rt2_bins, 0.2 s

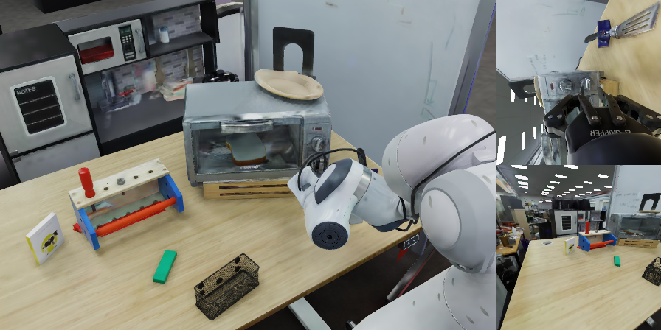R 448 -244 127, 68 -66 -31, -20 24 -95, 38. Camera -163 508 915, 59 -50 -63, -65 -76 0

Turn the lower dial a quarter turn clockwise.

0 128 128 128 128 129 128 146
